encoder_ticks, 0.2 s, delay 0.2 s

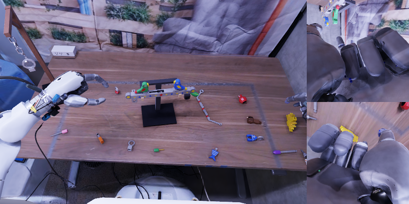R joints -21 -74 -27 -95 55 -78 -10, 554 -555 181, 26 35 -90, 4 93 37, 37, tips -51 -141 240, -48 -187 240, -19 -135 143, 4 -133 146, 21 -137 140. L joints 75 41 -23 -113 3 -37 -25, 435 204 349, 26 -66 -71, 90 -9 42, 36, tips -82 144 217, -83 190 217, -35 141 113, -14 141 110, 7 145 107. Camera 30 10 881, 58 4 -81, 6 -100 0
1811,1209,1744,972,2670,1158,1938,37,-51,-141,240,-48,-187,240,-19,-135,143,4,-133,146,21,-137,140,2898,2514,1791,759,2080,1624,1762,36,-82,144,217,-83,190,217,-35,141,113,-14,141,110,7,145,107

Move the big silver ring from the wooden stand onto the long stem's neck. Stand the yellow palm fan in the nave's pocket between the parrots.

1788,1237,1682,1005,2666,1204,1783,35,-51,-141,240,-48,-186,240,-19,-135,143,4,-133,146,21,-137,140,2979,2494,1726,745,1978,1695,1730,35,-82,143,217,-82,189,217,-35,141,113,-14,141,109,7,145,107
